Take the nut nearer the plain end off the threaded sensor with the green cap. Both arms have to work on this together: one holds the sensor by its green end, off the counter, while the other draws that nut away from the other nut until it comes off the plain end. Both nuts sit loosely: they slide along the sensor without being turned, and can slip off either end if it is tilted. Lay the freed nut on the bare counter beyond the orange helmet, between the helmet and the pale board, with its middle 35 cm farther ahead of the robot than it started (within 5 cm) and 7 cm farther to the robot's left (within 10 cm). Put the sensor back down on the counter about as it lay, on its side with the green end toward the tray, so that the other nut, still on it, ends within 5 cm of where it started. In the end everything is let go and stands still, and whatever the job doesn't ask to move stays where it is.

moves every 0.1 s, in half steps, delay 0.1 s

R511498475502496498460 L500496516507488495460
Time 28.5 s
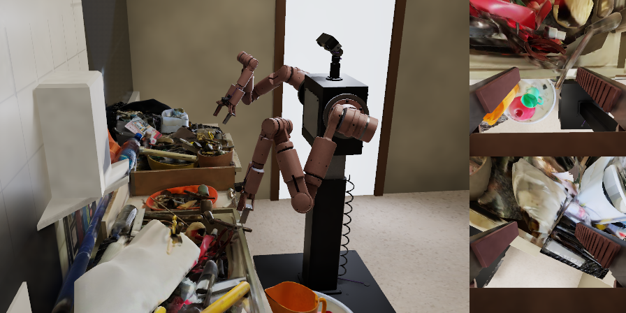C521 R474662816447584490444475579081e513641862 L503686597472596497489500599081e552660580

R522496454504490496460 L500490536513478489460
R531490427506484499467e453456452 L497486546515476490468e461480522
R539490408508482497486e444450427 L495486546515476490487e467476510
R540488404510480497500 L497488540514476488500
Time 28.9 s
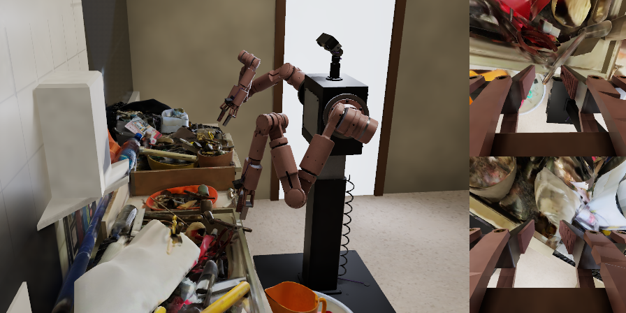C521 R480661804450586489438473574039e506635853 L503685603479598501471493595040e546658584

R542486396508476497500 L497486540516476488500
R545488393506476497500e467462385 L497486546515476490500e476482515
R545488395508478497500e478456395 L497488546516474488500e479480504
R544488397511478495500 L497488540514476488500
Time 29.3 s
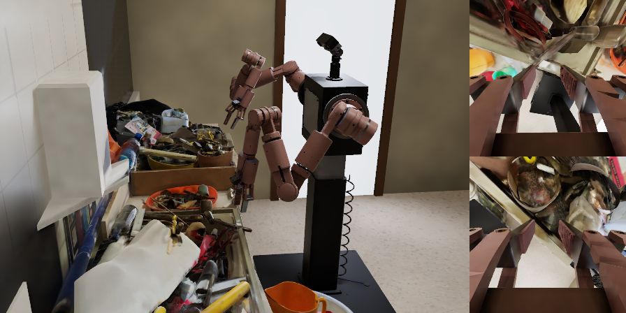C521 R489659782455588487426471561038e497628829 L503682612487599509451486586040e541655589

R544490397509478495500 L497488542515476490500
R542492396508478497500 L497492544515476490500e489488505
R541494394511478495500e508452418 L497494546516476488500e491486493
R535498393509480495500e510446435 L498496538514476488500
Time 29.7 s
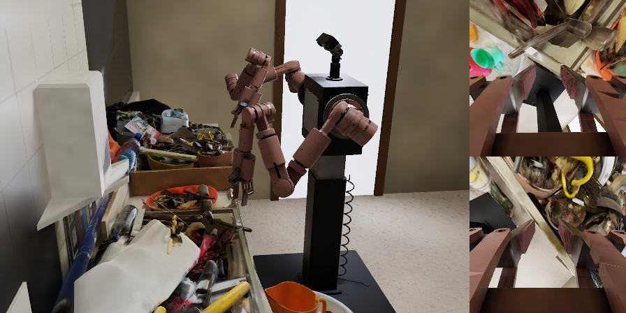C521 R499657759460591486416470545038e498622806 L503680621493598519434481572040e538653591

R527500394508480497500 L495496542516476488500
R523504392510480497500 L495498544516476488500e498496498
R521506394511482495500 L495500544516476488500e502496484
R514510395509482495500e527466441 L496504538514476488500
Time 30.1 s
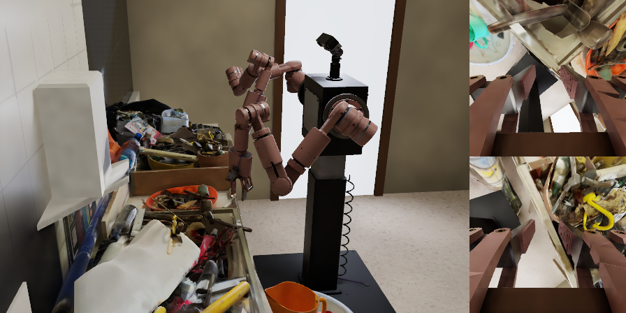C521 R505657736465593486409470530038e502613791 L502679630497596529419481555040e537652592

R509512392508482497500e533468439 L495504540514474488500
R503514394508482497500 L495506544516474488500e509508495
R503518392509482495500 L495506544515476490500e512508485
R498528397509482495500 L494510538513476489500
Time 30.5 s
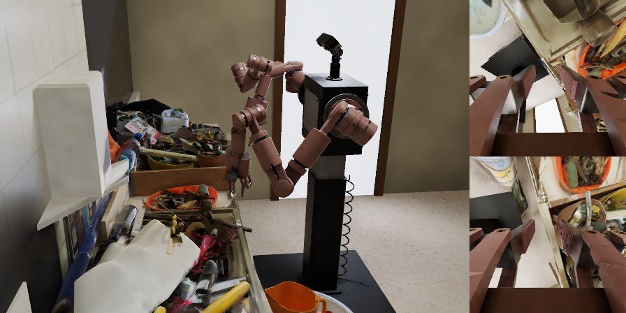C521 R507659712470595487405472514038e510607777 L500680638499592540408483535040e538654592

R496536399509480495500 L493512541516476488500
R485564424508482497500 L493510543516474488500
R474588449508486497500 L493510543516474488500
R468602478506490497500 L495512544516476488500e518522516
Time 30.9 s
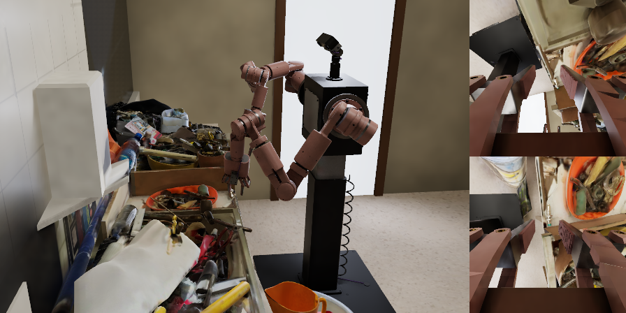C521 R504669692474596488403474498038e521605765 L499682646498587549402489514040e541658595

R468604498506492499500 L495512542516476488500e518524516
R471586505506494499500 L493512539516476488500
R479570506504496498500 L493510541516474488500
R487538507 L497506526509486493500
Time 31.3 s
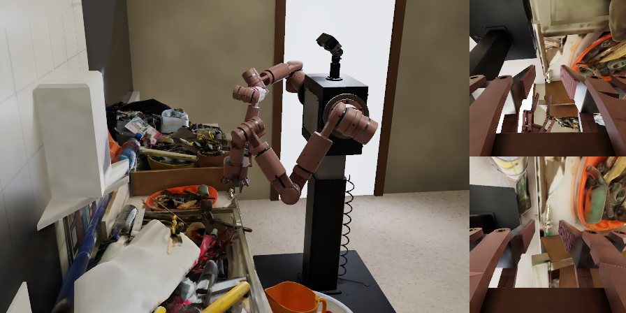C521 R498688689476597490403475491038e525611762 L497685654495581558400498493040e545662599

R495514505 L501502510
R498504504
R498504504
R496504504
R498502504
R498502504
R496504502
R496504504
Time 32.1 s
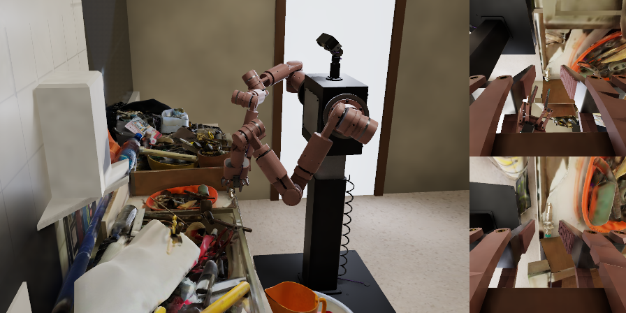C521 R497691690476597490404476490038e525613762 L497685656494580560401501489040e547664601

R498502504
R498504504
R498504504
R496502504
R496502504
R498504504
R491522509
R482540512500502500500
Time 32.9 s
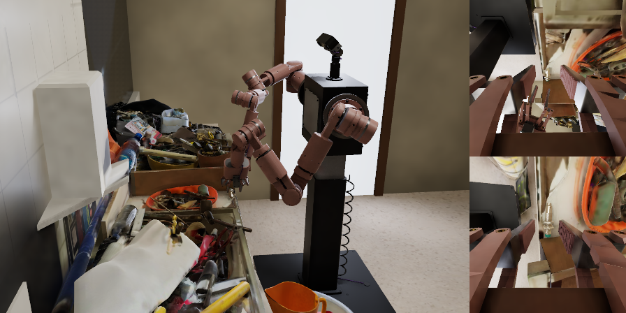C521 R497692690477597490404476490038e525613762 L497685656494580560401501489040e547664601

R480548514
R482546512500502500500
R487538507
R490530503
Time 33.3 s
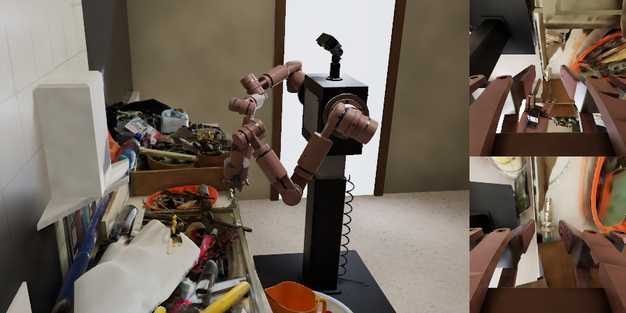C521 R494700691476597489403476492038e524617764 L497685656494580560401501489040e547664601

R491524505
R496518504
R498510504
R498504504
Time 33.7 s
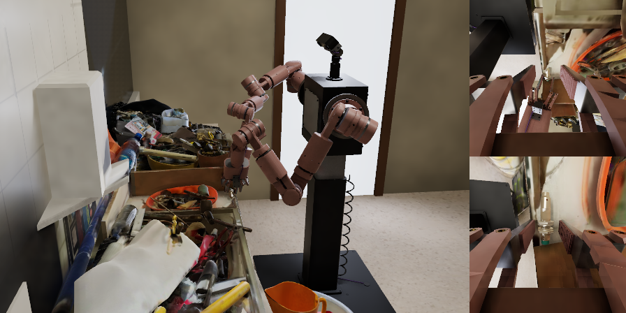C521 R492704691476597490404475492038e525618763 L497685656494580560401501489040e547664601

R498504504
R497504506
R498504504
R498504504
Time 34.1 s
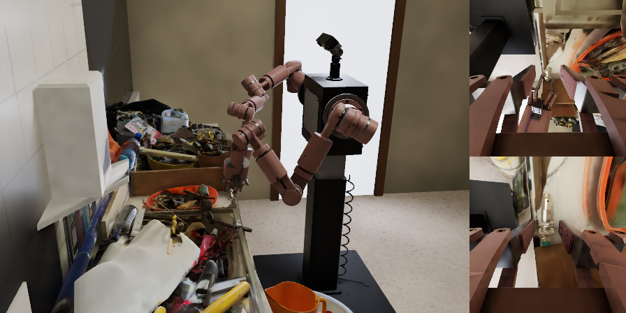C521 R493704691476597489404475491038e525618763 L497685656494580560401501489040e547664601

R498504504
R498504504
R498502504
R498504504
R496504504
R497504506
R497504506
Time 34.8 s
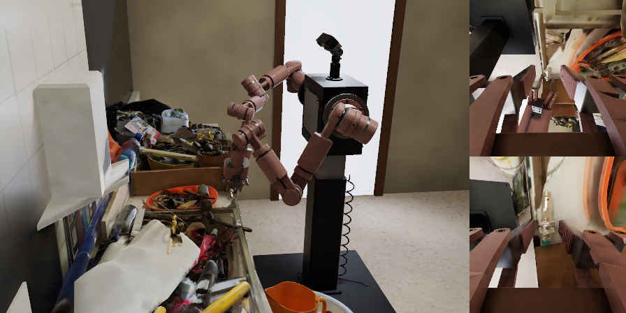C521 R493704691476597490403475491038e525618763 L497685656494580560401501489040e547664601

R496502504
R498504504
R498504504
R498504504
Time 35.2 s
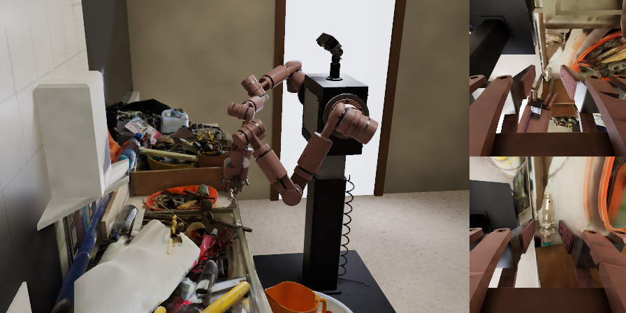C521 R493704691476597489403475491038e525619763 L497685656494580560401501489040e547664601

R495508507
R493512509
R493510509
R495508507
R495506505500502500462
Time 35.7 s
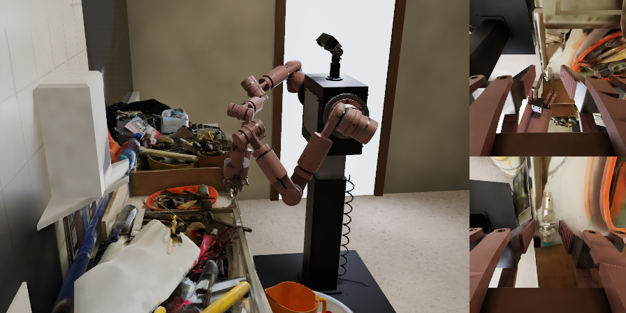C521 R493705691477597489403476491038e525619764 L497685656494580560401501489040e547664601

R496506504500502500462
R495504505502500500475
R497504506502500500476
R498504504500500500476
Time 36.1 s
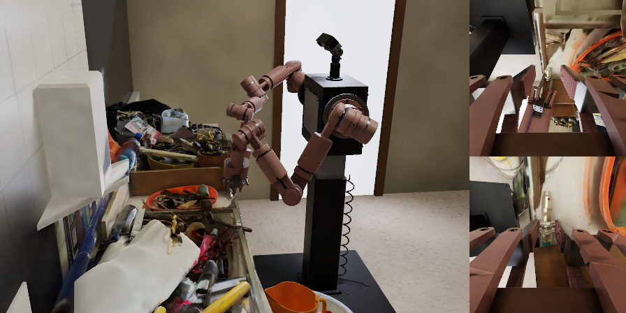C521 R492705691477597489403476492025e524619764 L497685656494580560401501489040e547664601

R498498504
R498494504
R492494499
R487496492
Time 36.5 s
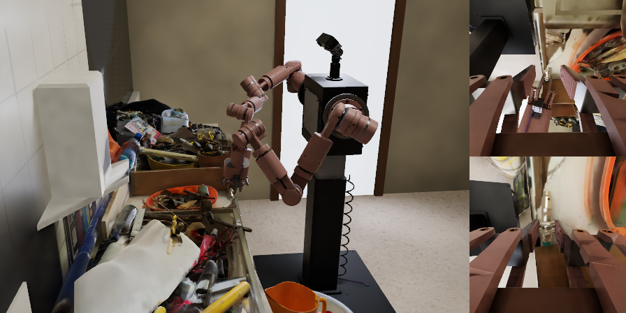C521 R492705692477597489403476492025e524619764 L497685656494580560401501489040e547664601

R483500490500500502490
R483500488
R487504490
R491508491500500502490
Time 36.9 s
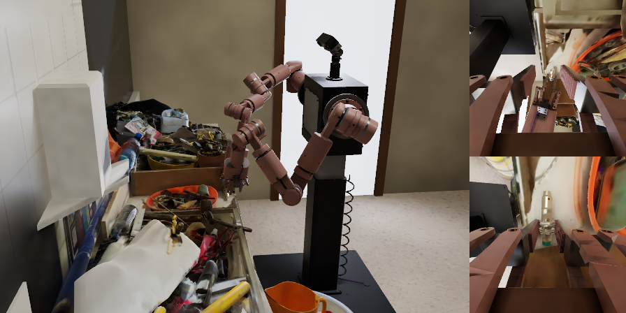C521 R488704689476596488404475492024e528614760 L497685656494580560401501489040e547664601

R498512498e511500491
R498516504
R498512504
R500506504
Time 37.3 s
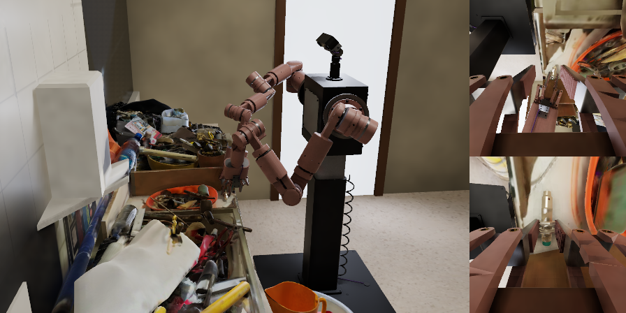C521 R487705687474596488404473492024e532611757 L497685656494580560401501489040e547664601

R500504504
R500504504
R498504504
R497504506
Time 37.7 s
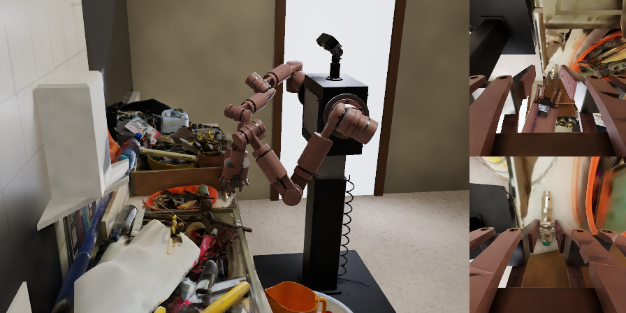C521 R487705687475596488404473492024e532611757 L497685656494580560401501489040e547664601

R499504506
R498504504
R498504504
R500504504
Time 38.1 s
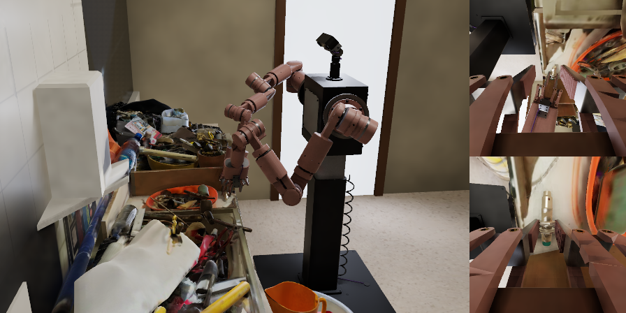C521 R487705687475596488404473492024e532611757 L497685656494580560401501489040e547664601

R497504506
R497504506
R498504504
R498504504502500500515
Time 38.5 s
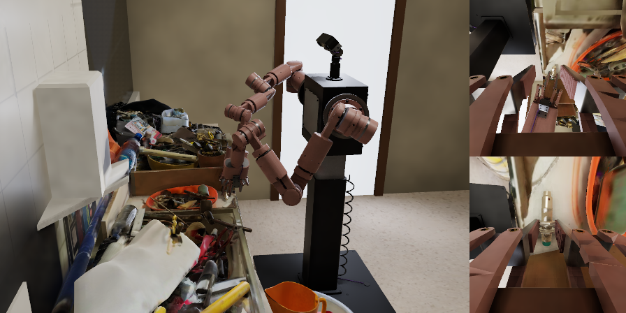C521 R487705687475596488404474492024e532611757 L497685656494580560401501489040e547664601

R499504506502500500515
R499504506502500500514
R498504504
R498504504
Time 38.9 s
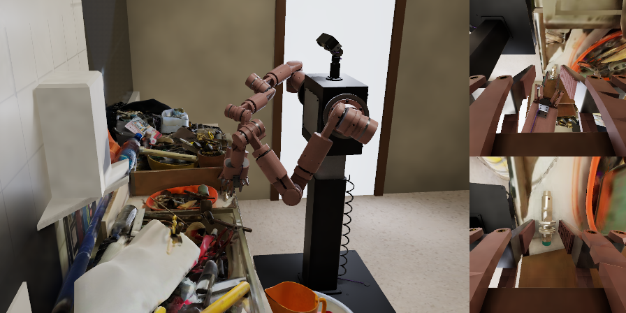C521 R487705687474596488404473492038e532612756 L497685656494580560401501489040e547664601

R498504504
R497504506
R501500512
R502492518
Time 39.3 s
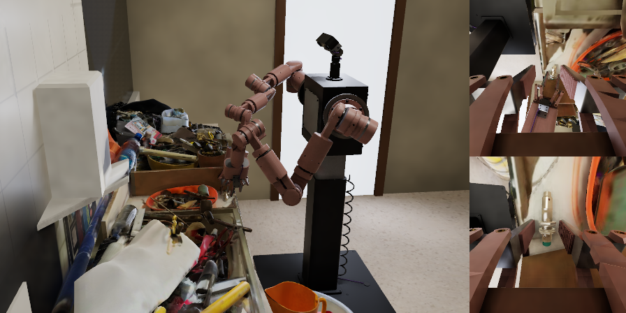C521 R488705687475596488404474492038e533611756 L497685656494580560401501489040e547664601

R497496524505502505500
R495504528509504509500e480540520
R499506526511504509500e474552519
R498518530513502508500e509518495
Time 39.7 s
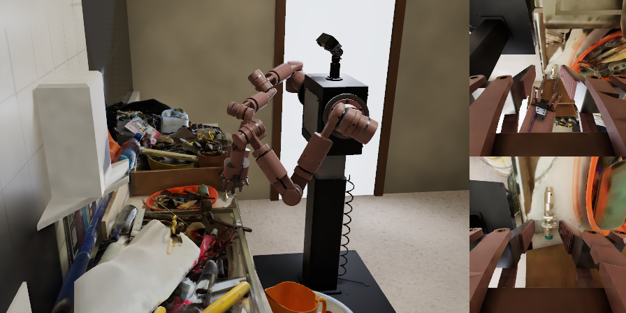C521 R488704691472596493404471493038e533610756 L497685656494580560401501489040e547664601

R498508516507502505500
R499502506
R498502504
R498504504e494510503
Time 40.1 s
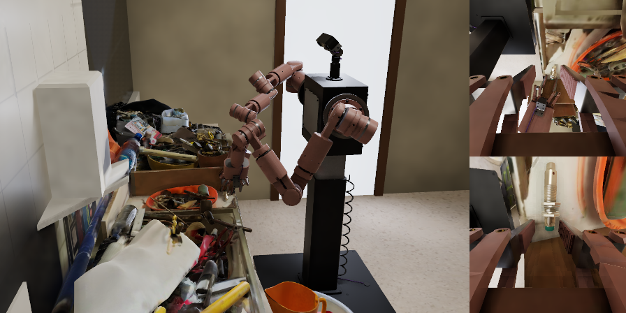C521 R488705694469595497405469493038e534612756 L497685656494580560401501489040e547664601

R498504504e494512503
R500504504
R498504504
R497504506
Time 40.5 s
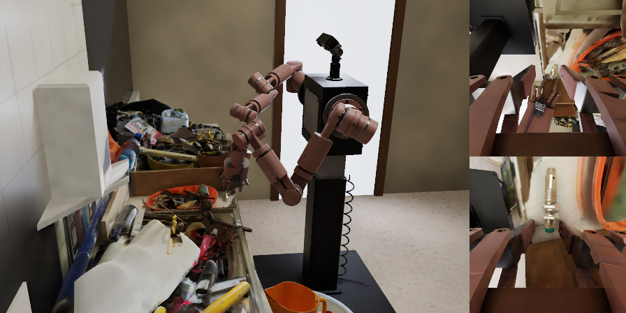C521 R488705693469595497405469492038e534612756 L497685656494580560401501489040e547664601

R497504506
R498502504
R498502504
R497504506
R497504506
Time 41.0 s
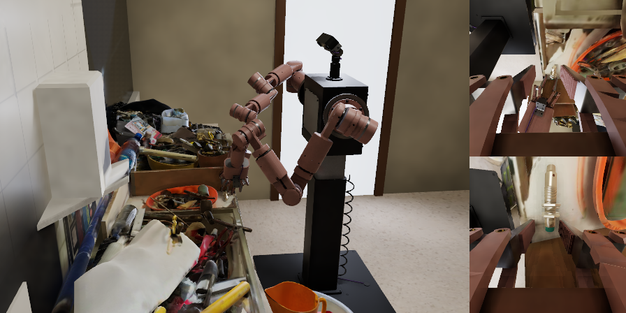C521 R488705693469595497405469493038e534612756 L497685656494580560401501489040e547664601

R498504504
R498504504
R498502504
R497502506
R497504506
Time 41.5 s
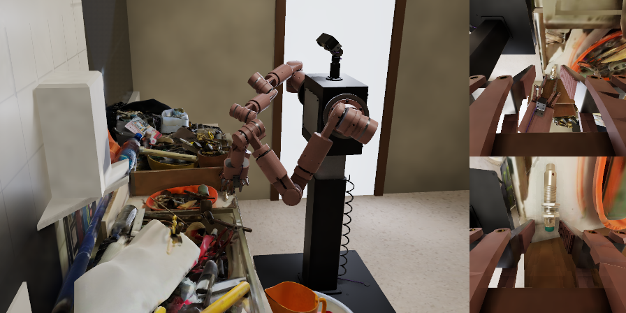C521 R488705694469595497405469493038e534612756 L497685656494580560401501489040e547664601

R498504504
R498504504
R497502506
R497502506
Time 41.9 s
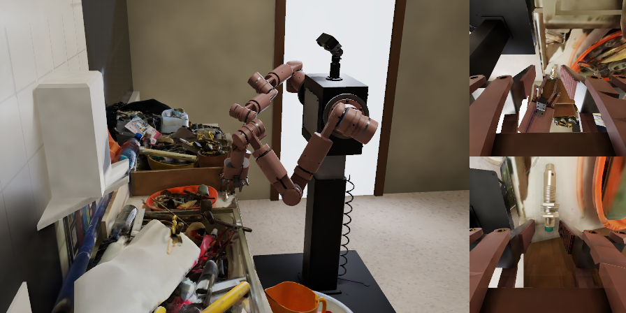C521 R488705693469595497405469493038e534612756 L497685656494580560401501489040e547664601

R498504504
R498504504
R497504506
R497504506
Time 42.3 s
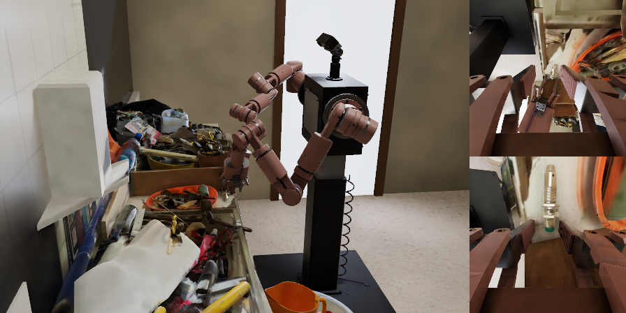C521 R488705693469595497405469493038e534612756 L497685656494580560401501489040e547664601

R498502504
R498502504
R500504504
R497504506
R497504506
R498504504
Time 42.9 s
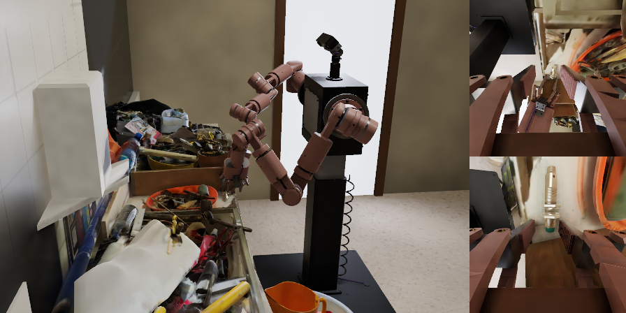C521 R488705693469595497405469493038e534612756 L497685656494580560401501489040e547664601

R498504504
R497502506
R497502506
R498504504
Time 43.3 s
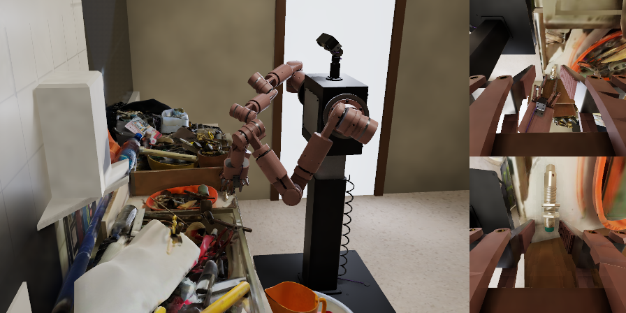C521 R488705693469595497405469493038e534612756 L497685656494580560401501489040e547664601

R498504504
R500502504
R497504506
R497504506
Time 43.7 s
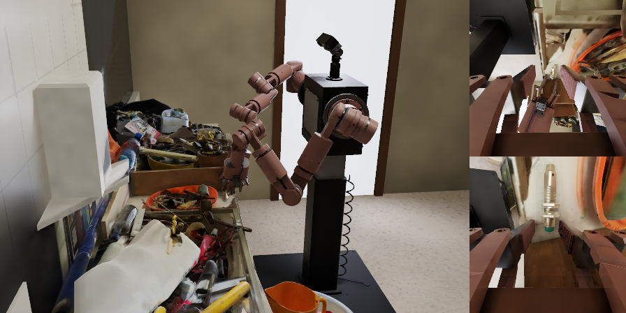C521 R488705693469595497405469493038e534612756 L497685656494580560401501489040e547664601

R498504504
R498502504
R499502506
R497504506
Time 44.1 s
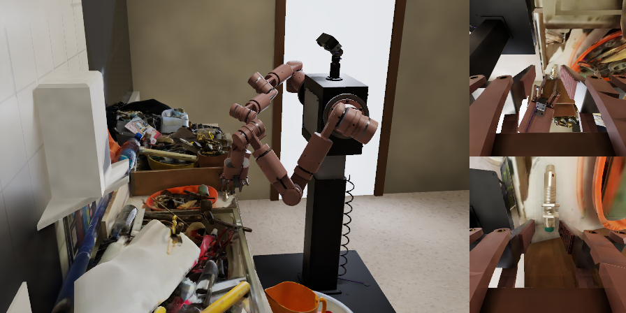C521 R488705693469595497405469493038e534612756 L497685656494580560401501489040e547664601

R498504504
R498504504
R498504504
R489506507
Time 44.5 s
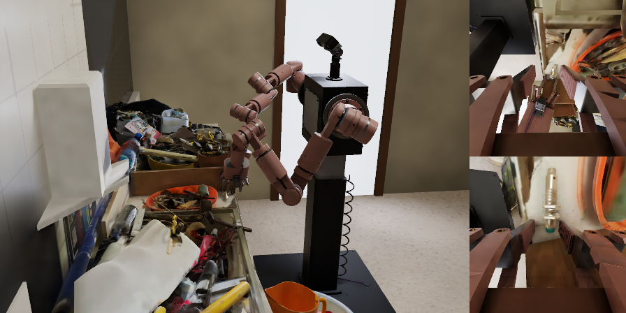C521 R488705693469595497405469492038e534612756 L497685656494580560401501489040e547664601

R483510508
R489508505502500500462
R497504506502500498462
R500504504502500498474
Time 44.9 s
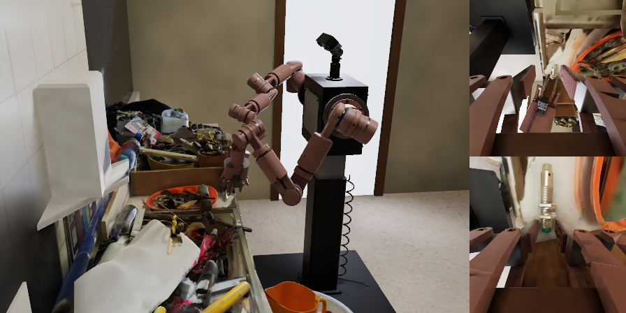C521 R487706693469595497405468492021e534612756 L497685656494580560401501489040e547664601

R498504504502500500485
R500504504502500500486
R500504504502500500486
R498500504 L495502511
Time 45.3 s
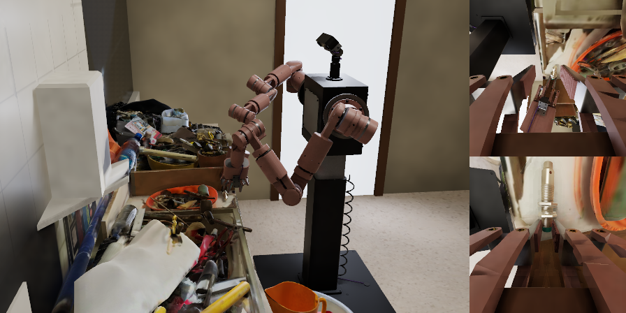C521 R486706693468595497406468492015e534612756 L497685656494580560401501489040e546664601

R498496504 L489506523
R498488504 L486508533500502500500
R497482506 L483508538
R498470504e476532519 L481508542
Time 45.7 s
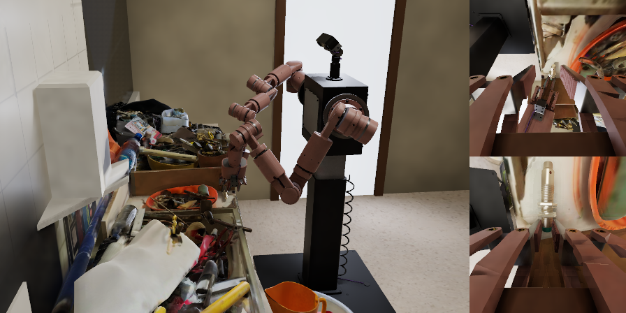C521 R487704693469595497405469492015e534612756 L494687661494580560401501490040e545664604

R498460502500500504490e469540525 L481508542
R496460496497500506490 L481508542
R494462501499500506490 L481506542
R496470502 L486506537
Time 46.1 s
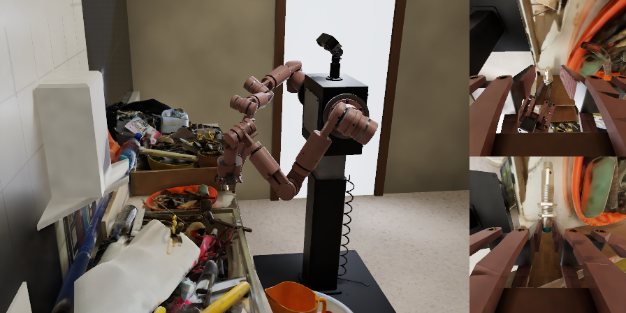C521 R487695693467594497406467492015e530615758 L490689670494580560401501490040e543662608

R496480504 L487506529500502500500
R496490504 L492502515
R498500504 L498500504
R498504504
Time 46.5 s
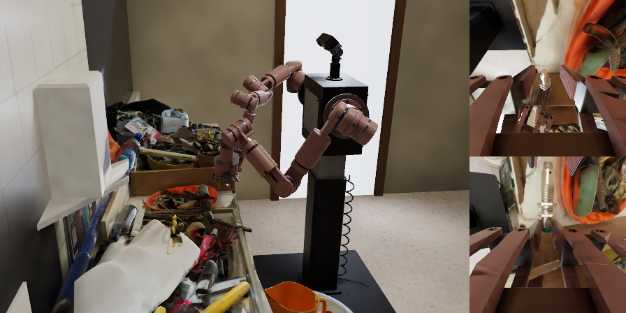C521 R487691693466594496406466492015e529615759 L488690675495580560400501490040e542661611

R498504504
R498502504
R498502504
R498504504
R498504504
R498504504
R497504506
R497504506
R496504504
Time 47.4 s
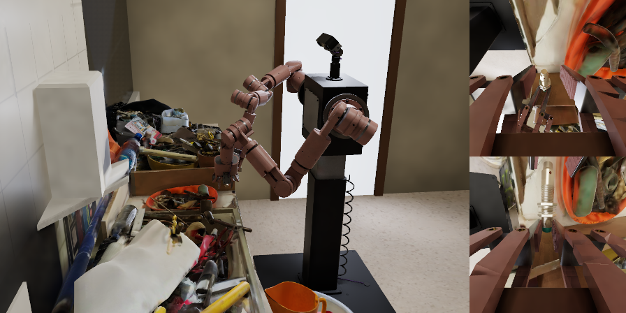C521 R487691692466594496406466492015e529615759 L488690675495580560400501490040e542661611

R496502504
R498502504
R498504504
R498504504
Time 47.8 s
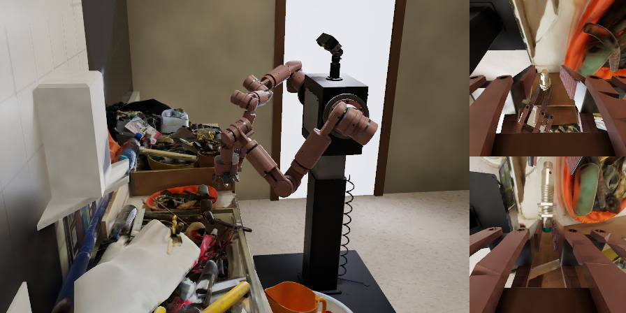C521 R487691693466594497406466492015e529615759 L488690675495580560400501490040e542661612

R498504504
R497504506 L504504517498502500500
R497502506 L504510533
R496502504 L504510533
R496504504 L503506527
R498502504 L499502524
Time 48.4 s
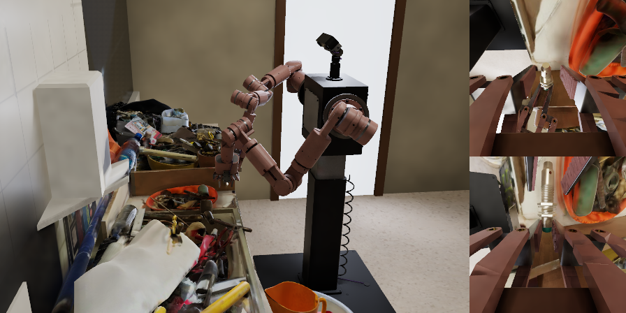C521 R487691693466594497406466492015e529615759 L488691681495580559400500492040e541661614

R498502504 L499502522
R498504504 L501500512
R498504504
R497504506
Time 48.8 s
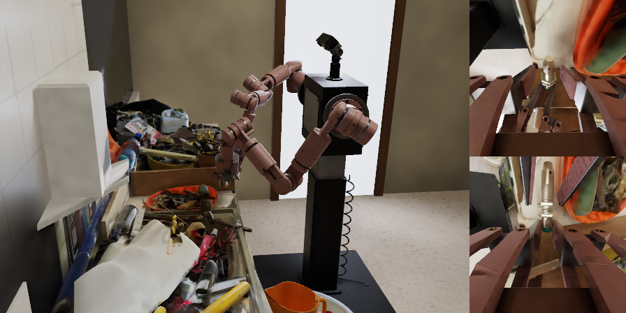C521 R487691693466594497406466492015e529615759 L488691684496580560400501492040e541661616

R498504504
R496502504
R498502504
R498504504
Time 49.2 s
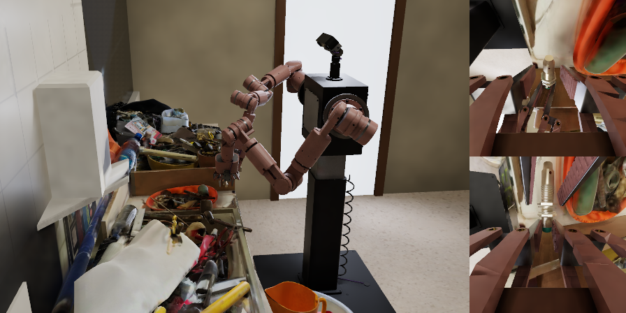C521 R487691693466594497406466492015e529615759 L488691684496580560400501492040e541661616

R498504504
R497504506
R497504506
R498502504
R498502504
